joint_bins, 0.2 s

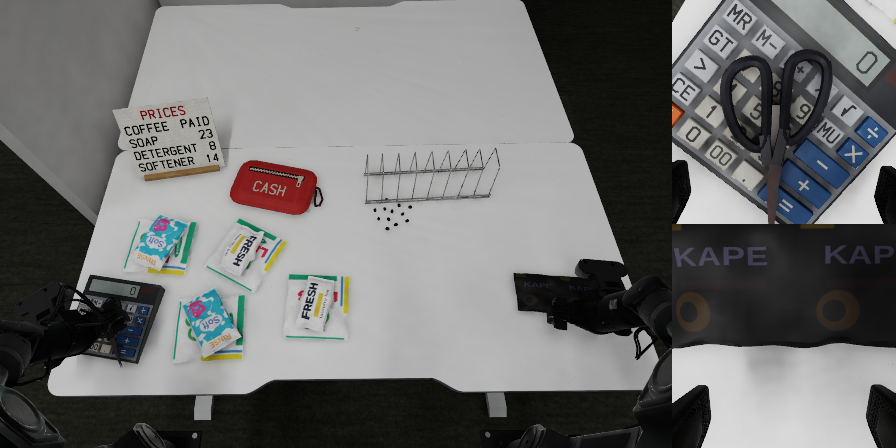R joints -36 95 -41 11 32 -39, 241 -452 57, 19 0 -98, -11 -99 -2, 84. L joints 46 85 -32 -30 28 41, 216 456 79, 34 5 -94, 48 -87 13, 100. Camera 14 -7 861, 48 2 -88, 0 -100 -2

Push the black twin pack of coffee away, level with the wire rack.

127 134 130 134 120 119 215 129 132 132 119 122 139 154
